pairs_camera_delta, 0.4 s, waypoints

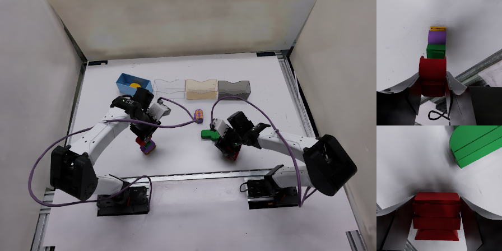R 172 99 977, -44 23 87, 45 -77 44, 63. L -180 46 901, 14 31 94, 74 59 -30, 32. Camera 936, -2 -48 -88

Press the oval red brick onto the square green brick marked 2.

R: position x=+0 y=+1 z=+2 rotation rx=-0.1 ry=+0.2 rz=-0.3 grip=-15 | L: position x=-2 y=+3 z=+6 rotation rx=+0.5 ry=-0.9 rz=+0.4 grip=-16
